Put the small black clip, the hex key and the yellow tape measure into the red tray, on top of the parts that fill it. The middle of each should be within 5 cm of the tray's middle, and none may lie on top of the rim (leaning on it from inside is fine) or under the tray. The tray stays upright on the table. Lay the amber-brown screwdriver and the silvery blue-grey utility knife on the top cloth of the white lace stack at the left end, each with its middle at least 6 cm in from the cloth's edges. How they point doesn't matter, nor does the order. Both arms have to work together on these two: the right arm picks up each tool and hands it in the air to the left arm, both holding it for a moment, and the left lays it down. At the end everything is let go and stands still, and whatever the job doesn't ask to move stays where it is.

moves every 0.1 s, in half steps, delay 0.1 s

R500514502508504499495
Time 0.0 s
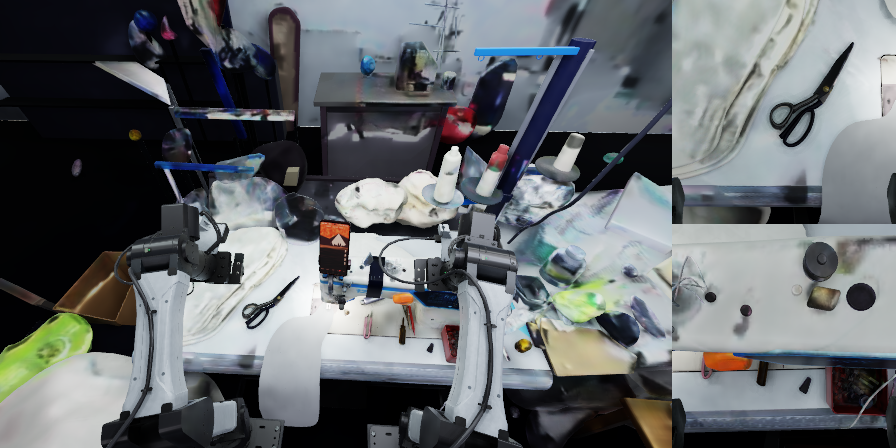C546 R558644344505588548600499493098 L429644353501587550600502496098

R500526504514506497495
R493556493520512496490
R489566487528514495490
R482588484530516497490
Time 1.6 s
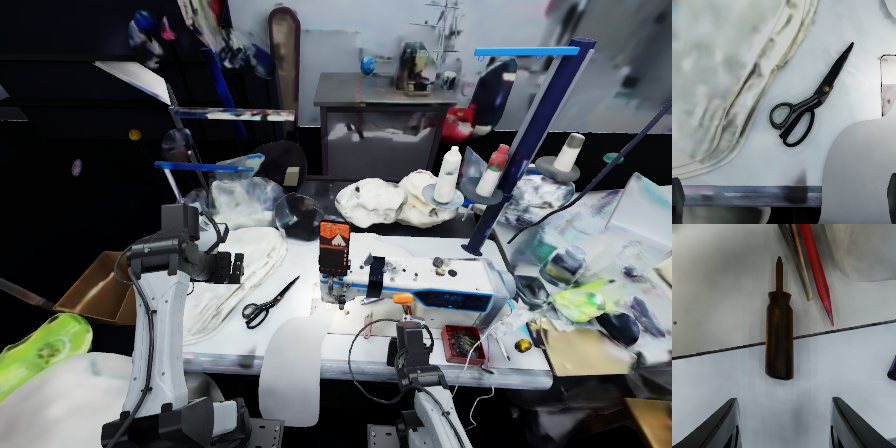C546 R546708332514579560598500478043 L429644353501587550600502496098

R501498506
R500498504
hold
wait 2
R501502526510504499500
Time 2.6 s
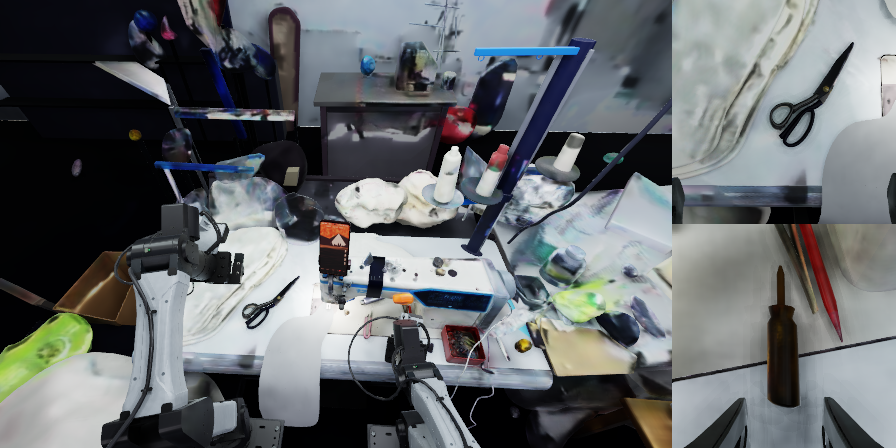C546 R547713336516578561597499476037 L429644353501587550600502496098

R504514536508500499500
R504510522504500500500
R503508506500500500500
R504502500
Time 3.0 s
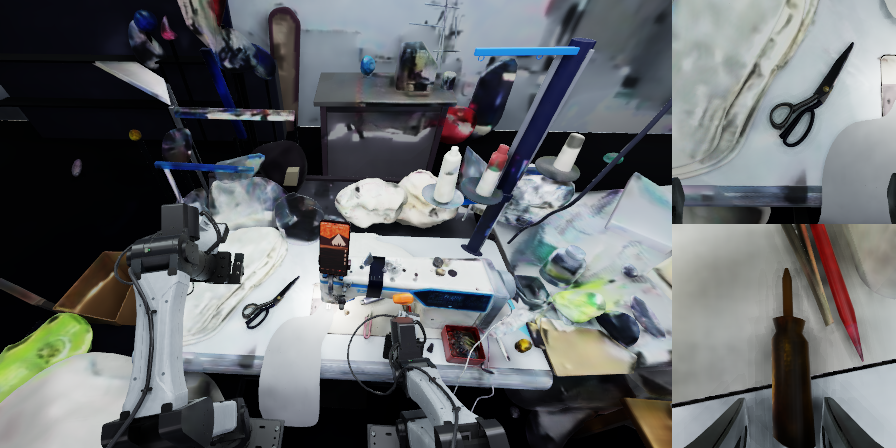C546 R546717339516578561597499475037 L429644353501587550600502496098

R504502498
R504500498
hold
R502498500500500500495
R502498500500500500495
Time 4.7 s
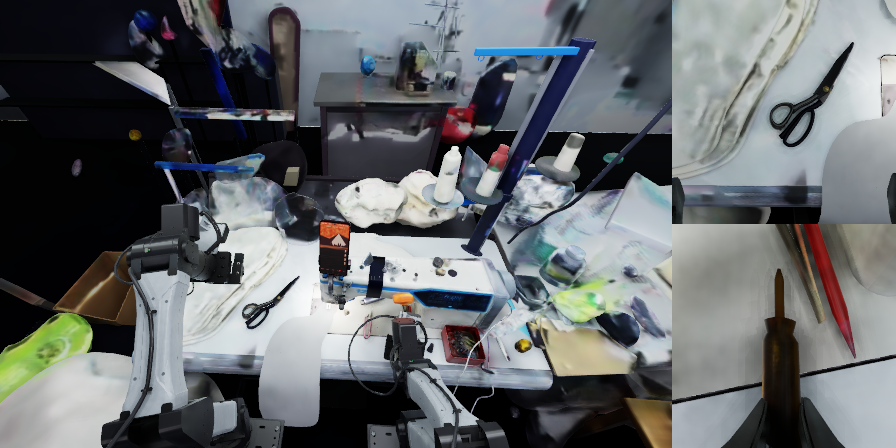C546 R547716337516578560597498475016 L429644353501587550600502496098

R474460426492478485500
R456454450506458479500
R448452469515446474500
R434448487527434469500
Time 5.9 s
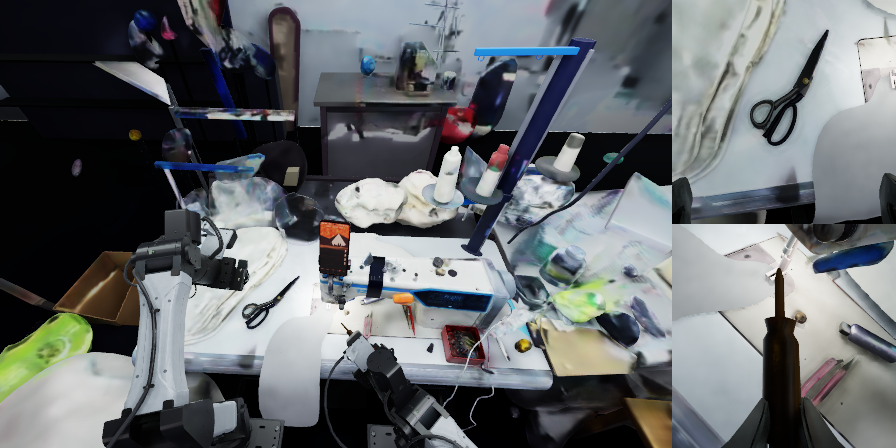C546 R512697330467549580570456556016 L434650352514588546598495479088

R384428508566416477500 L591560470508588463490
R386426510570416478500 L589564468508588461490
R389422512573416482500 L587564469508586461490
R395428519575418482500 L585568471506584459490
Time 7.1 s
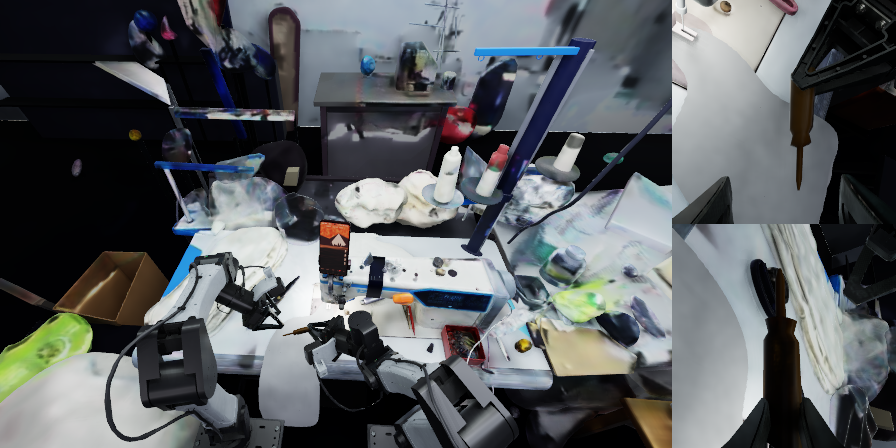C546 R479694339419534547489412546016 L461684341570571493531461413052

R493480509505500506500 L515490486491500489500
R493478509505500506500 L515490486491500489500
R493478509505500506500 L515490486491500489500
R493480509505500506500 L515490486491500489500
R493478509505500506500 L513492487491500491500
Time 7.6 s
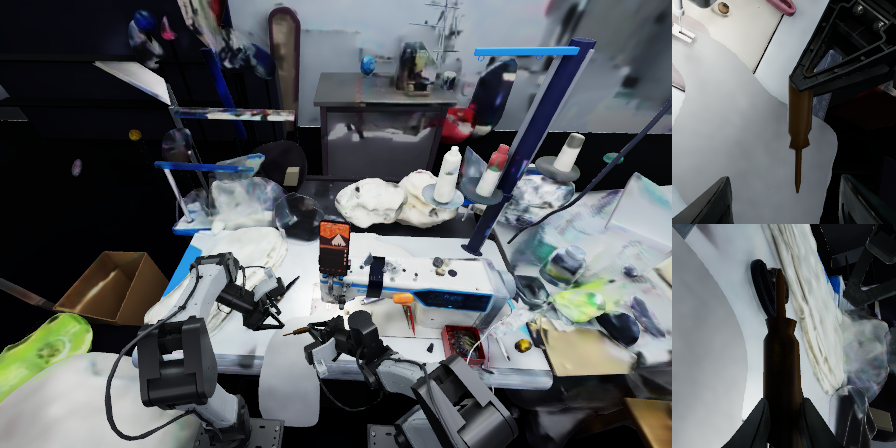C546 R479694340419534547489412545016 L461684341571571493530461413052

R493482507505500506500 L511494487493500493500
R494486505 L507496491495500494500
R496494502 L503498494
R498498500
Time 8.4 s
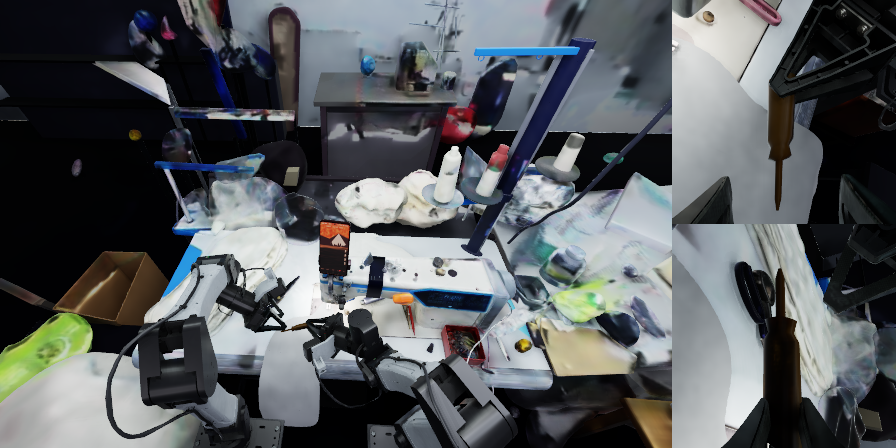C546 R478691341418531548492410543016 L463683340574567490528457415052

L509514509502498502500
L522528518504494504500
L536540518506494503500
L544544519508492503500
L538534516508494501500
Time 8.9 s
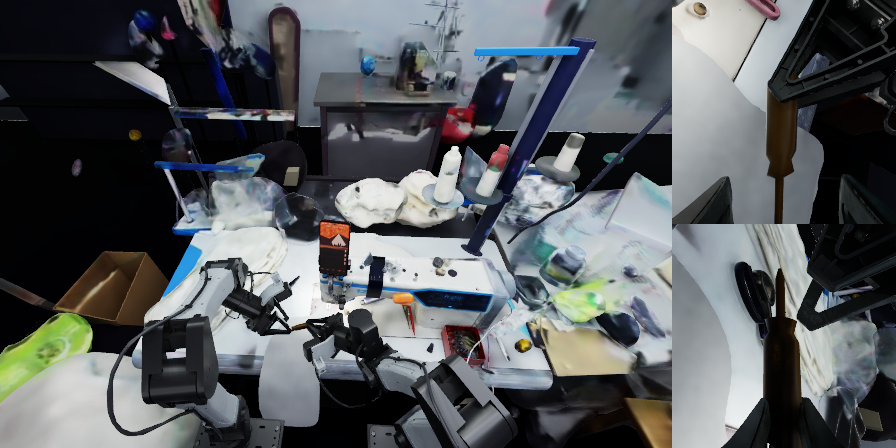C546 R478691341418531548492410543016 L466687339573567488528455415052

L532522513508496501500
L517506512510496499500
L509496507508498499500
L503492508508498499495
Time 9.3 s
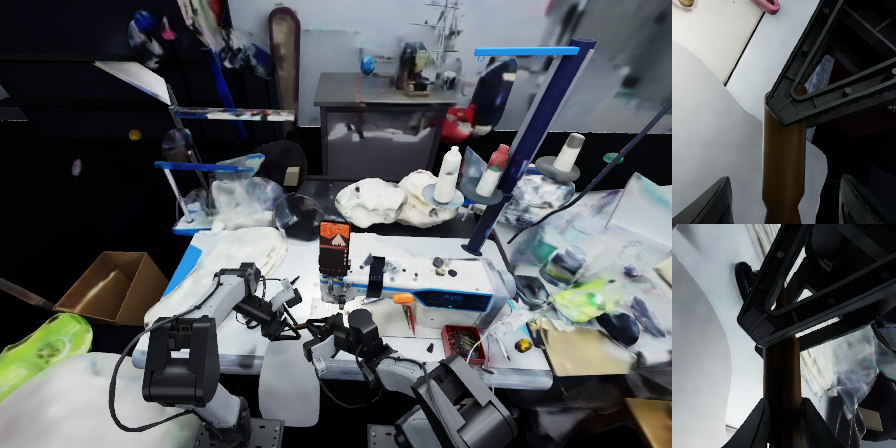C546 R478691341418531548492410543016 L471694337572568487528454416052

L503488510508498499495
L503488510508498499490
L501488510508498499490
L501490510508498499493
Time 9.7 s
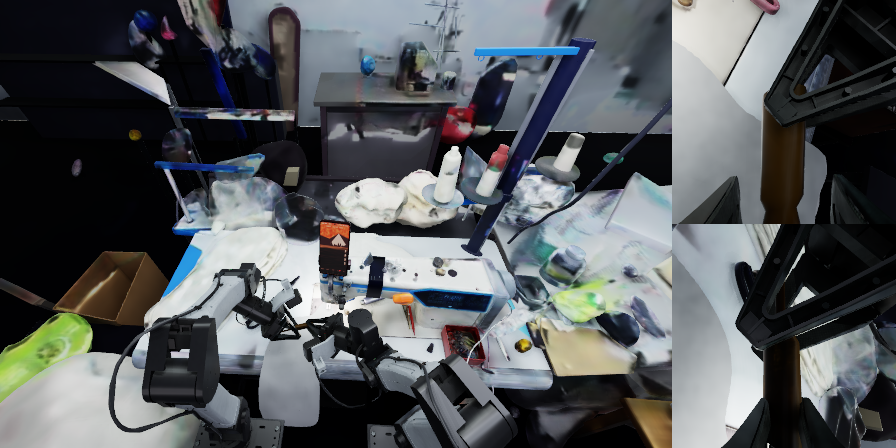C546 R478691341418531548492410543016 L472694337572568487528454416042

L501490510508498501500
L501490510508498501500
L501494508
L501498506
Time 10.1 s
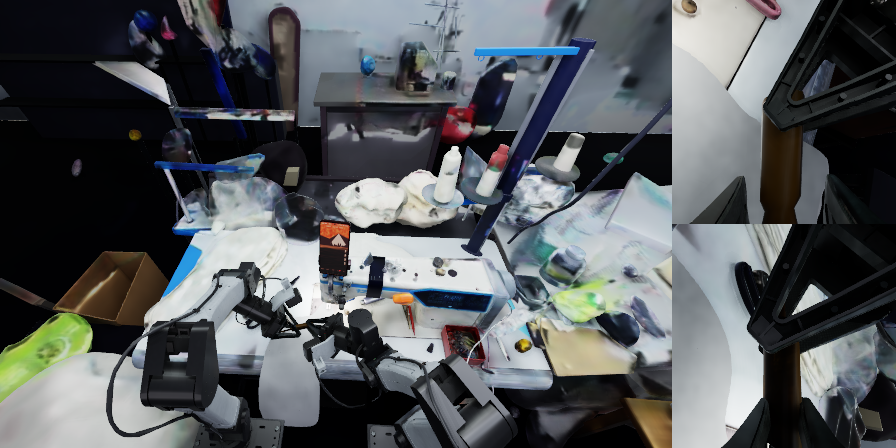C546 R478691341418531548492410543016 L472692338573568489529456415038

L500500504502500500495
L500500502500500500495
L500500502500500500490
L500500500500500500490
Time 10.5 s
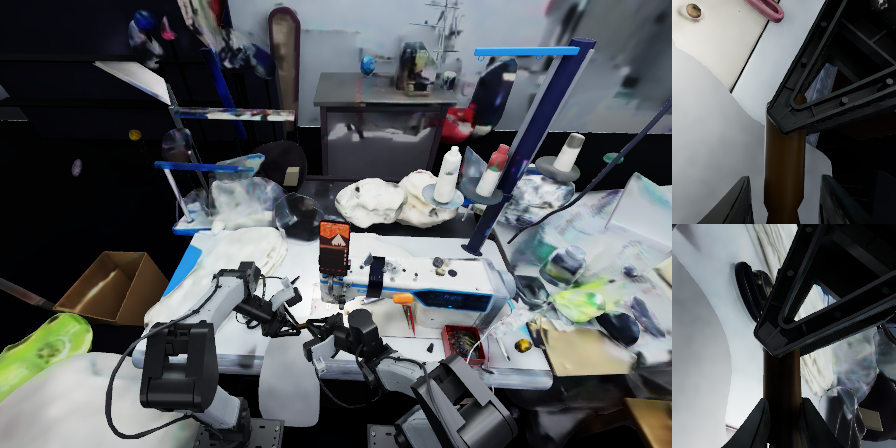C546 R478691341418531548492410543016 L472692338573568490529457415032

L500500500500500500490
L500500500500500500490
L500500500500500500490
L500500500500500500491
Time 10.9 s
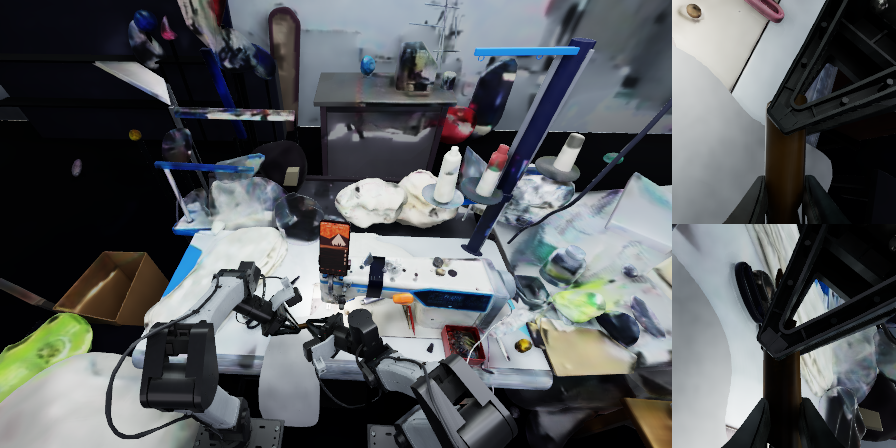C546 R478691341418531548492410543016 L472692338573568490529457415018

L500500500500500500491
L500500500500500500495
L500500500500500500495
L500500500500500500495
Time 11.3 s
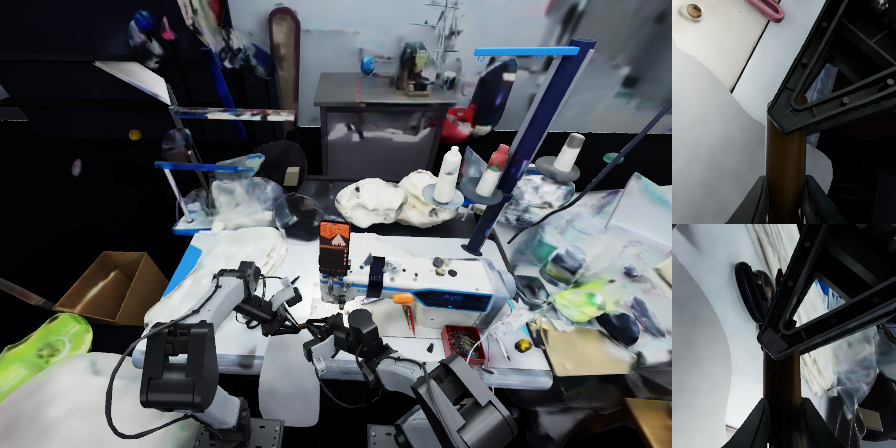C546 R478691341418531548492410543016 L472692338573568490529457415017

L500500500500500500505
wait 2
R502500500498500500528
R502500500498500500528
R500500500498500500518
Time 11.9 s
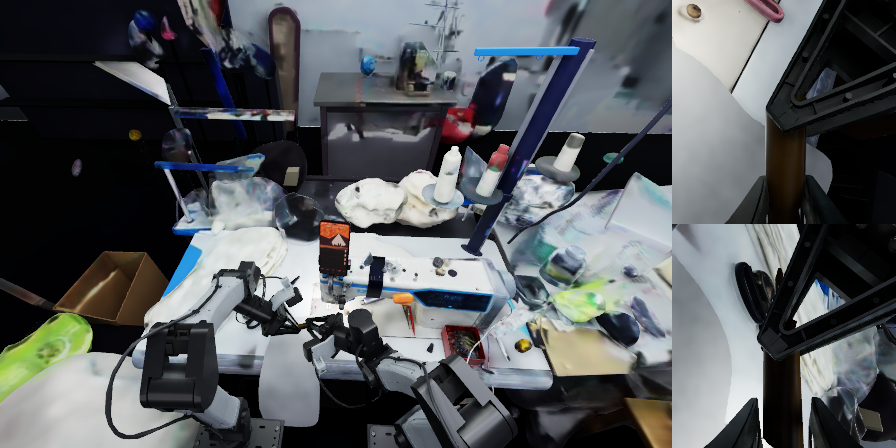C546 R478691341418531548492410543026 L472692338573568490529457415017

hold
hold
hold
hold
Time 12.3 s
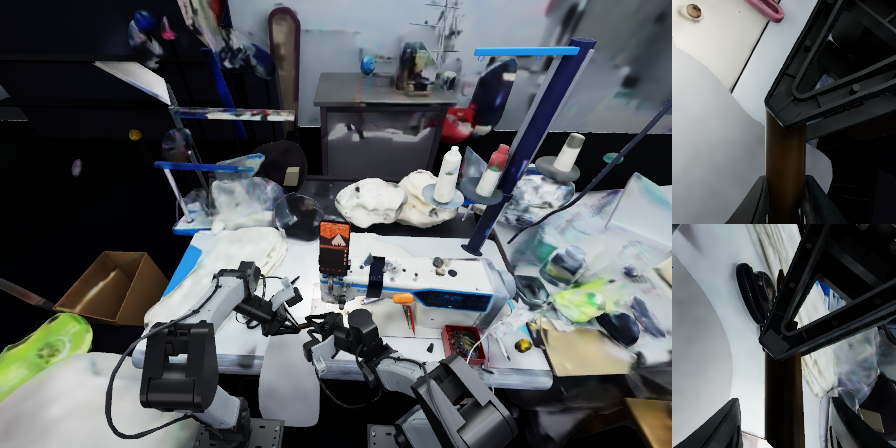C546 R478691341418531548491410544044 L472692338573568490529457415017

R520504480494498497500
R542506461487494495500
R560498459478506504495
R569500464469518513495
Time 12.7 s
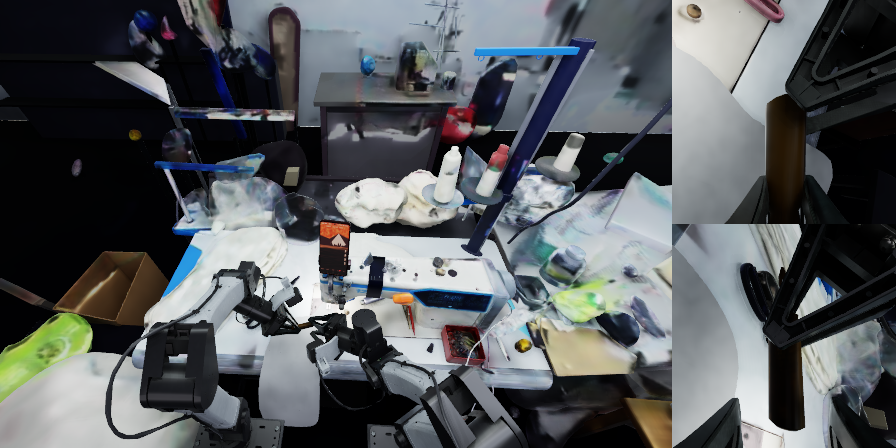C546 R482689339418532547492411546043 L472692338573568490529457415017

R560512481451538527490 L479484494498504500500
R556516500436556541493 L456466487496508500500
R558526516423574554500 L423468516504504504500
R567530525416590563500 L398484543511496507500
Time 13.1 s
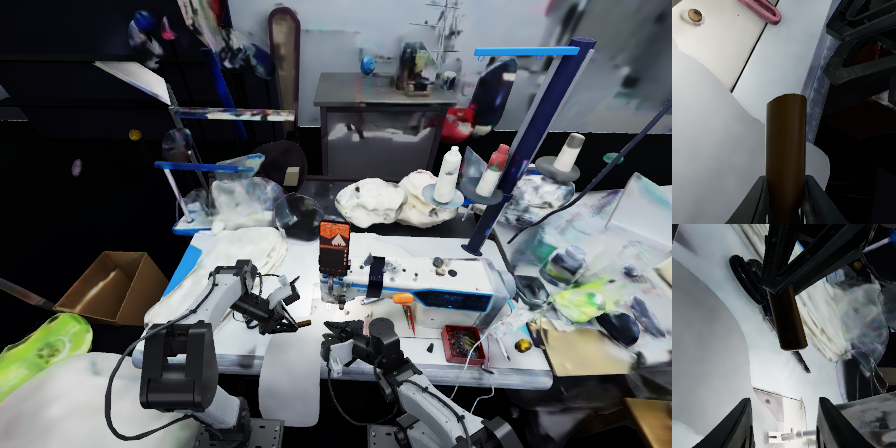C546 R491688336423530556514423562033 L469689339573568491528458414017

R570534531419598569500 L377514570515488512500
R570534531425602572500 L366530585520484514500
R570538531431602574500 L361534593522480516500
R574540530435604573500 L360536597522478516500
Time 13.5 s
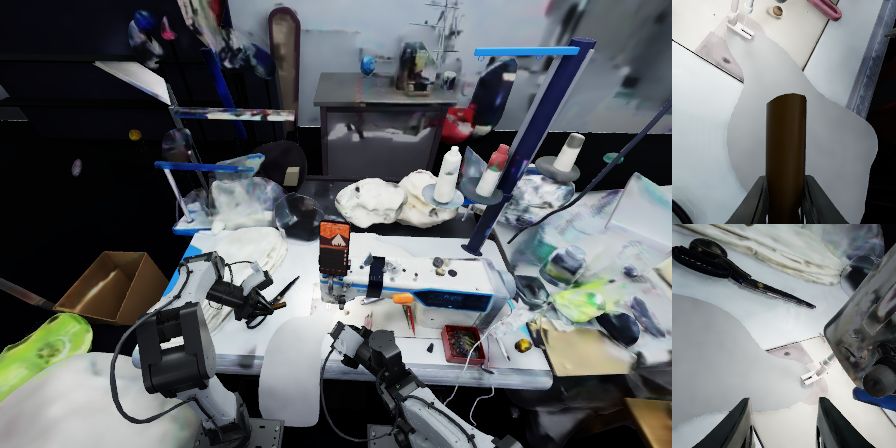C546 R498692338437533571556455570033 L453688350572570504538466414017

R572530531448602576500 L358534600522478516500
R568522531458600577500 L356534600522478514500
R557516526473584563500 L356536600522476514500
R549508525485570552500 L356536598522474514500
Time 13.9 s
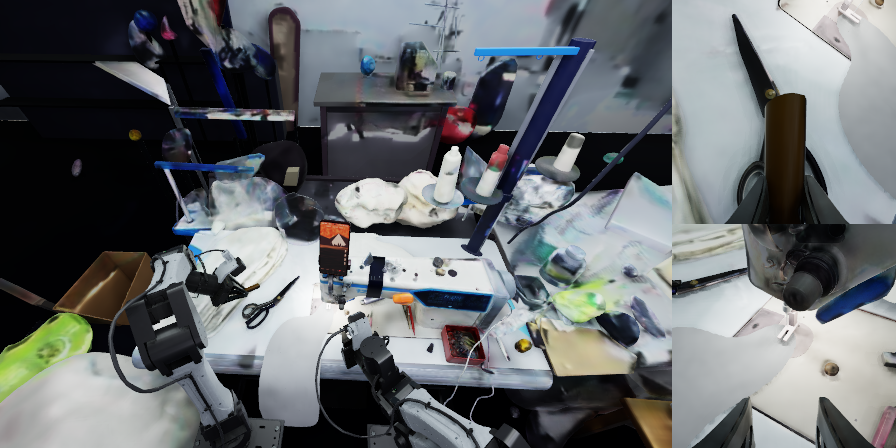C546 R506698341463541584592503539033 L428692369565572525554480418017

R541496522497556543500 L358536600522474514500
R532486521502548540500 L356534602521474512500
R535484526504558556500 L367538593519474510500
R541486530502570574500 L380544581517476508500
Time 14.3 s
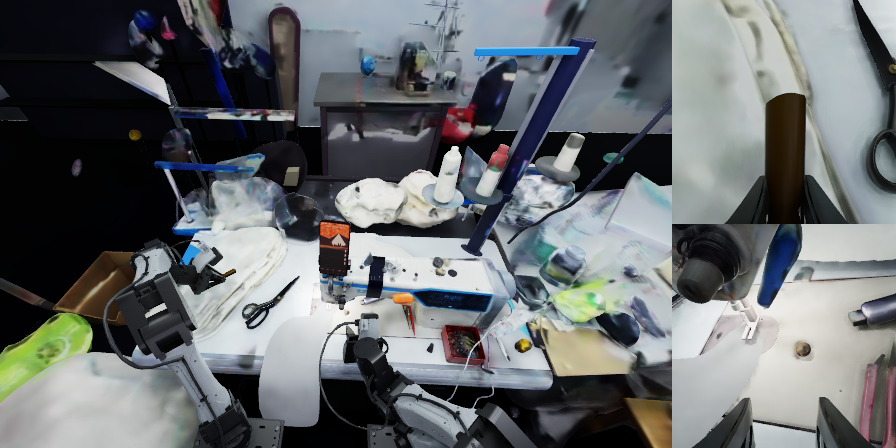C546 R510701343476543587596522515033 L408695383556572540564492423017

R544482539502576596500 L416556557513484507500
R543474546506576614500 L440564543511490505500
R542468554513574623500 L464570522506494501500
R542470558515570625500 L477572511
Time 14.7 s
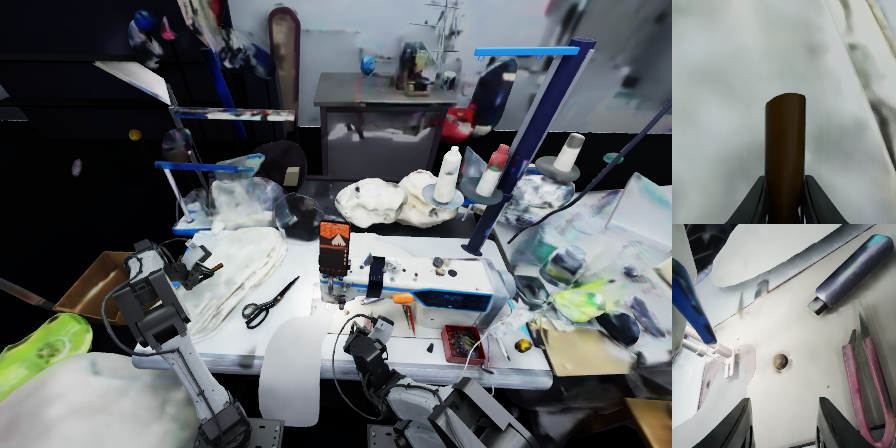C546 R515704347491542590578560480033 L394703394549571550571502429017

R536474558516564613500 L486558498498496496500
R532474557515556603500 L495544488493496493500
R519474560515540583500 L495532490495496492500
R511480561513526563500 L495524490495496494500
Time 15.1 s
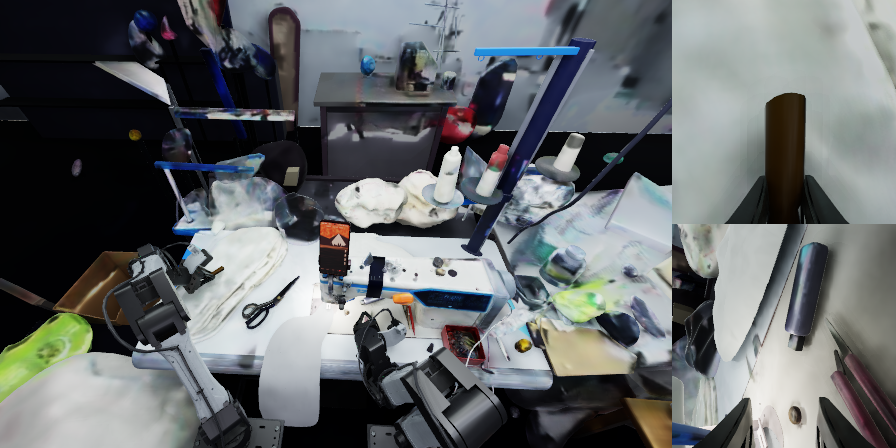C546 R521706353500540592535586463033 L393708395548571551571502430017

R503490564511516547500 L495524490495496494500
R499494568510510539500 L495524490495498494500
R498496573509508525500 L495524490495498494500
R498496575507504511500 L493524491495498494500
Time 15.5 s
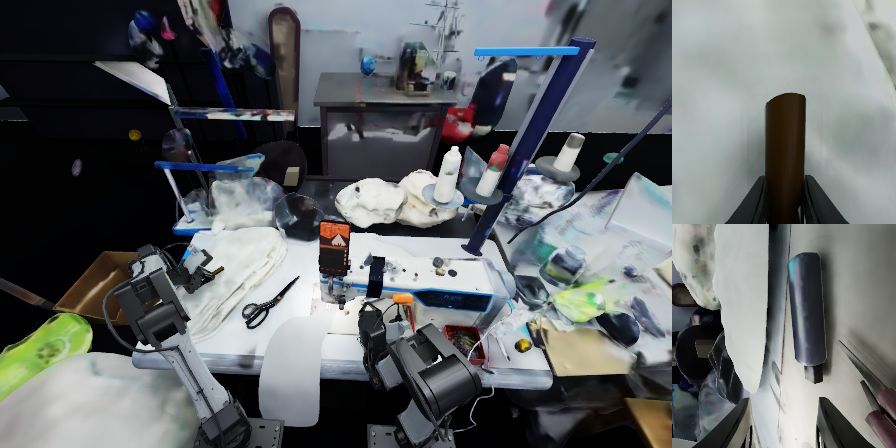C546 R523707362502539592505592461033 L393708394548571551571502430017

R496492571506502503500 L495522492
R497494565 L497514494
R500492542506502497500 L502506498
R504496522504504496500
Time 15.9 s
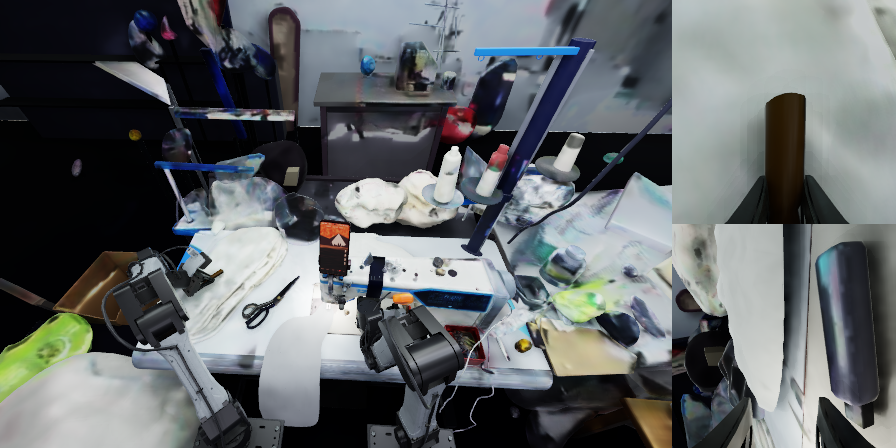C546 R522708374501538593498593462033 L392711393549571550572499431017

R507498505501504494500
R507498505501504494500
R509496505501504494500
R509496505501504494500
R508498503501504494500
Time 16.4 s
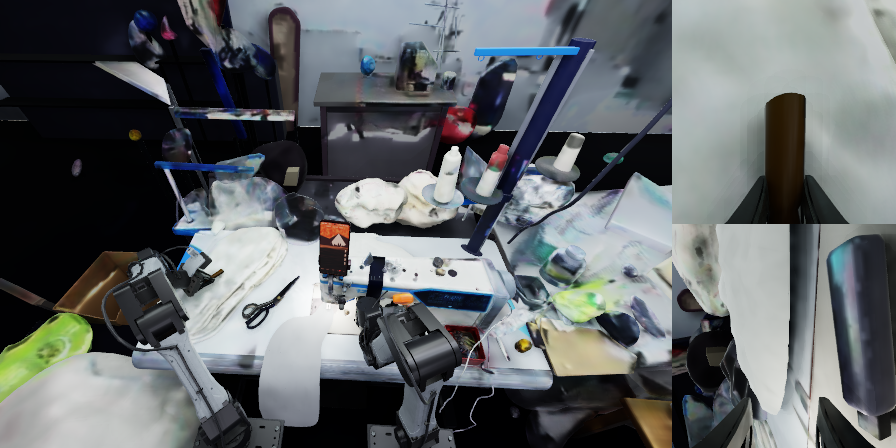C546 R521707375501537593498593463033 L392711393549571550572499431017

R506500501502504496500
R506500501
hold
hold
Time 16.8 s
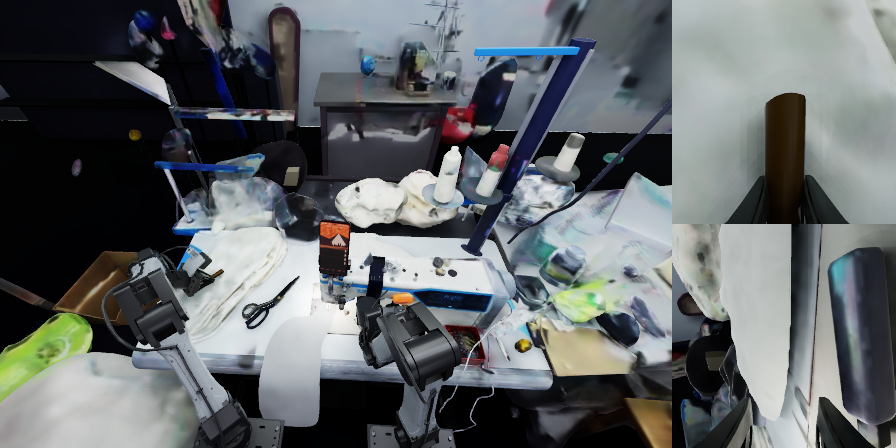C546 R522708375503537593499593463033 L392711393549571550572499431017

hold
hold
R497498508504498502500 L500500500500500500520
R498498516504496502500 L500500500500500500520
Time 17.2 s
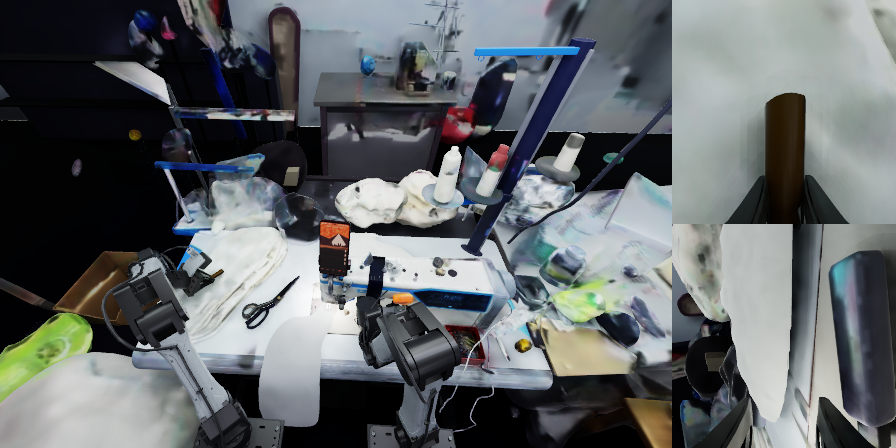C546 R522708375504537593499593463033 L392711393549571550572499431017

R500510514502496500500 L500500500500500500513
R501518510498496500500
R498530498492496499500 L500476484496500496500
R497534490488496499500 L501452470493502495500
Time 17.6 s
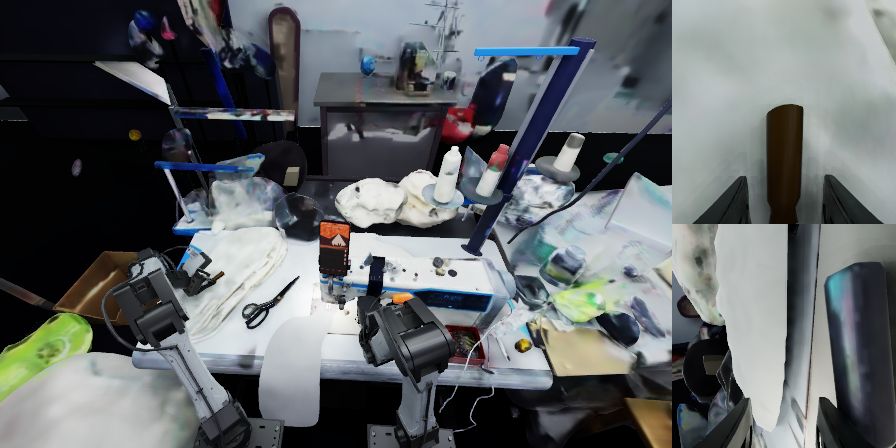C546 R523710377504537593500593463033 L392711393549571550572498431036

R497524492490496499500 L492422467493502495500
R497520492492496499500 L477392472
R497520490492496499500 L471402491509500507500
R497520490492496501500 L478428500511498509500
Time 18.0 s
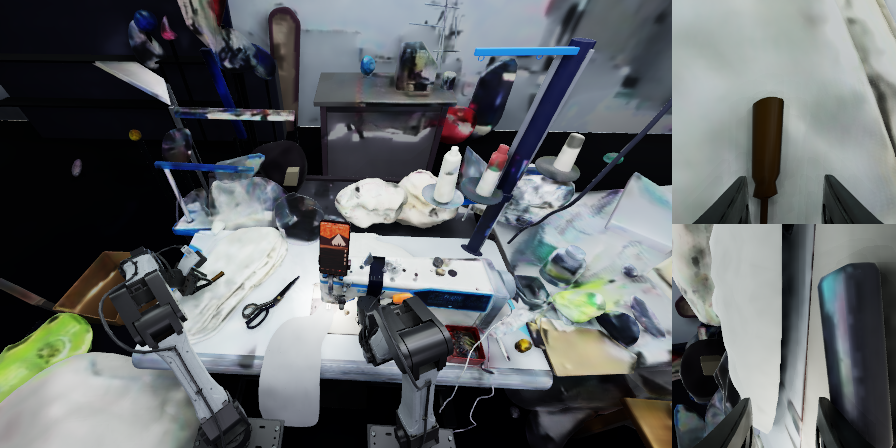C546 R523710378504537593500593463033 L391707390552572546572492431036

R511520491492502501500 L490454501509500507500
R525518489494506501500 L494462503509500507500
R537518488494510501500 L494462503509500507500
R543518485494512501500 L494462503509500507500
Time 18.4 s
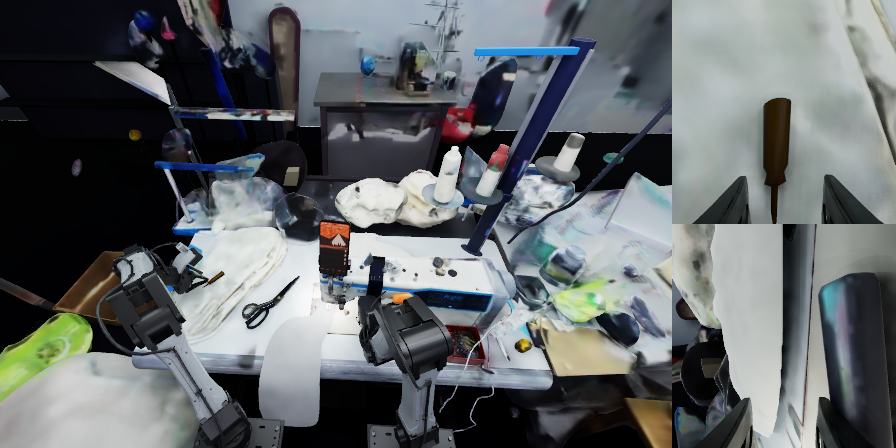C546 R525710378506537593500593463032 L389702390551571548572494431036

R544520481494514501500 L494462503509500507500
R546522477492516501500 L494462503509500507500
R547526469488518499500 L494464503507500507500
R546530461484518500500 L494474503507500505500
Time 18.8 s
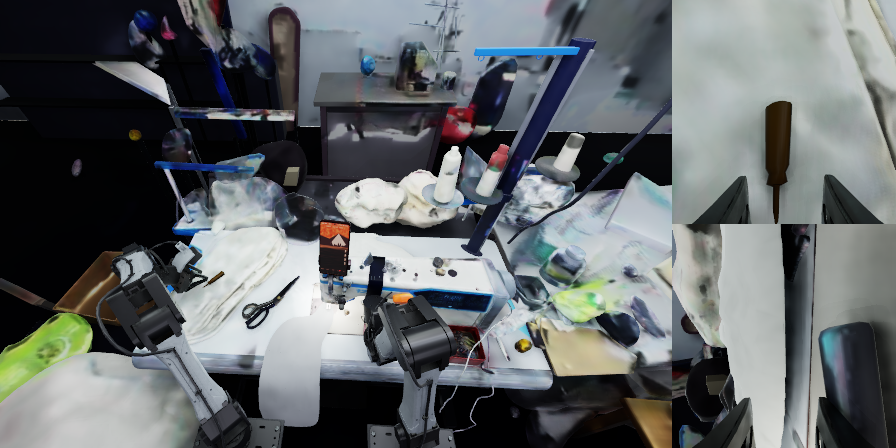C546 R530710378511536592498593464032 L389701390551571548572496431036

R538534446480516500500 L496488500
R531536436474514501500 L496498500
R521536431474510501500 L496502500
R513536430474506501500
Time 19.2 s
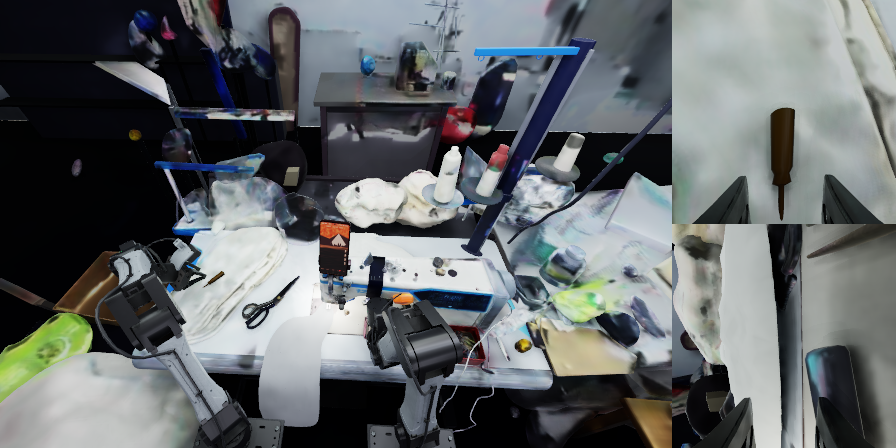C546 R535710374518539590495592461032 L389697390549571550572499431036

R509534431476504503500
R503522437480502504500
R498512442484502504500
R498510444486502503500
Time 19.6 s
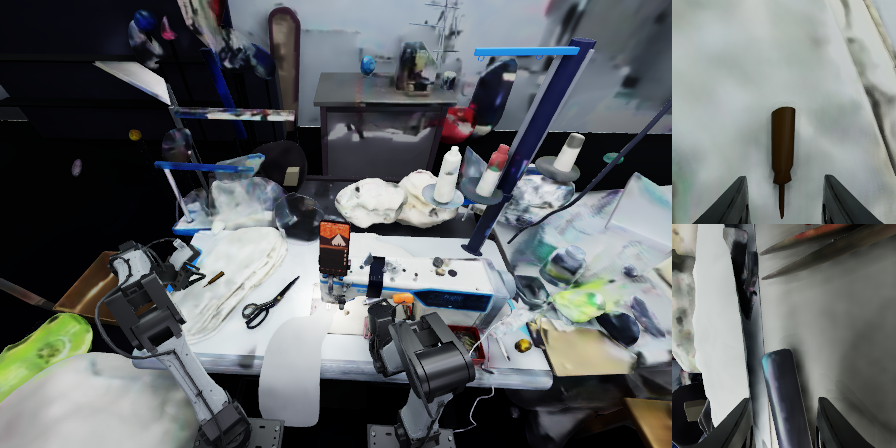C546 R537713366519547586494588453032 L389697390549571550572499431036

R498510458490500503500
R501508474494500503500
R503494488496502504500
R503476494496502504500
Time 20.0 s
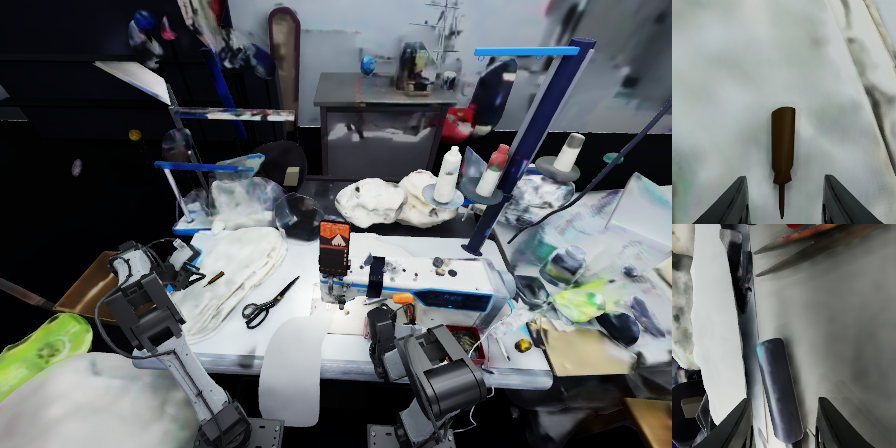C546 R536712362519548585494587452032 L389697390549571550572499431036

R501468494501502506500
R500468496
R497486494500502504500
R497494494
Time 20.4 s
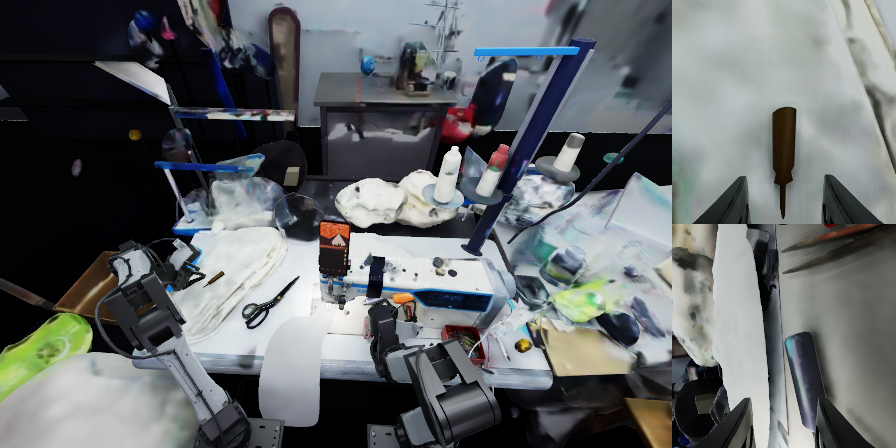C546 R536706362518546587493589454032 L388697390549571551572499431036

R498496496
R500496498
R500494498
R498494498
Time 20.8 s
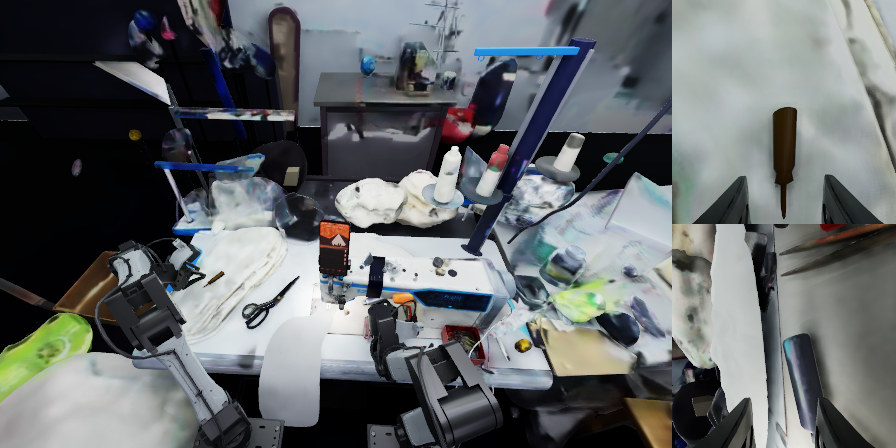C546 R536706362519547586493588453032 L388697390549571551572500431036

R498494498
R500494498
R498494498
hold
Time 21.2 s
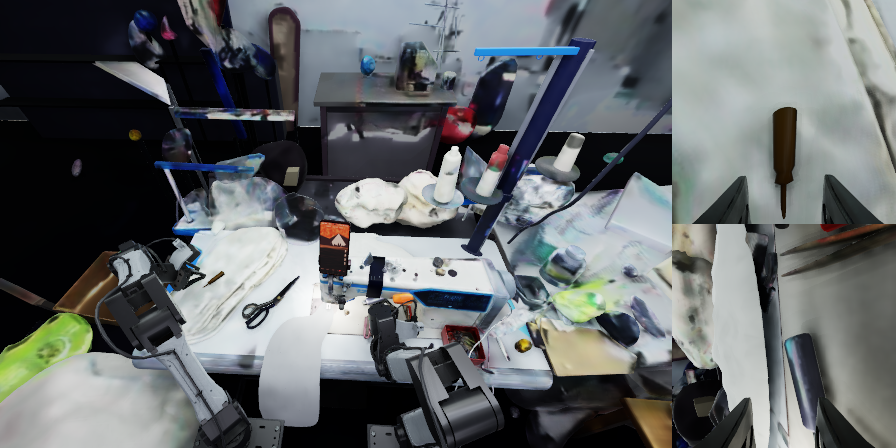C546 R536706362519547586492588453032 L388697390549571551572500431036

hold
hold
hold
hold
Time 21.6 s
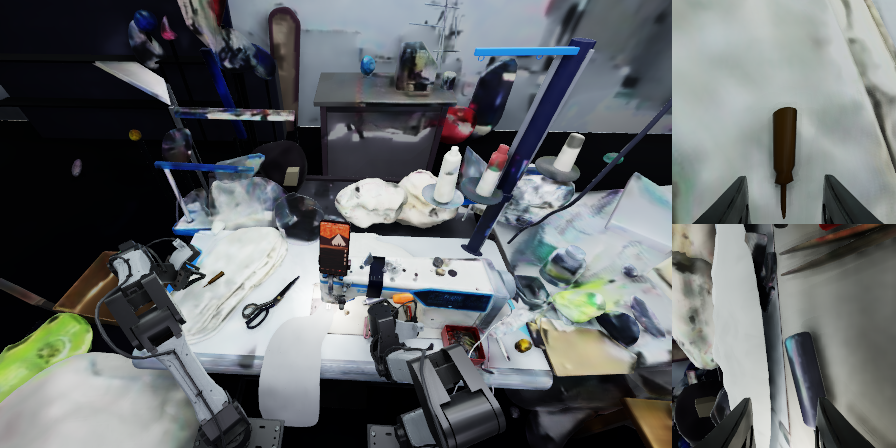C546 R536706362519548586491588453032 L388697390549571551572500431036

hold
R476490523512490503495
R452480543523480504495
R432490560522472502490
R422498565520468500490
